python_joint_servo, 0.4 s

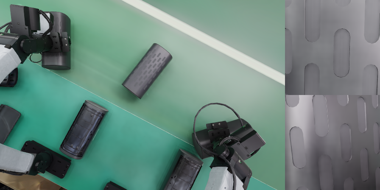R joints -22 115 83 -41 14 25, 391 -383 65, 17 -32 -93, -77 -63 8, 98. L joints 21 118 83 -34 -3 -8, 432 354 52, 32 18 -93, 49 -87 0, 97. Camera 375 -45 715, 4 0 -100, 46 -89 2
right.servo_j([-0.386, 2.008, 1.444, -0.720, 0.240, 0.445])
right.gripper.move(0.098)
left.servo_j([0.361, 2.052, 1.445, -0.593, -0.059, -0.141])
left.gripper.move(0.097)

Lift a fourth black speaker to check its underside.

left.servo_j([0.432, 1.945, 1.586, -0.742, 0.195, -0.059])
left.gripper.move(0.082)
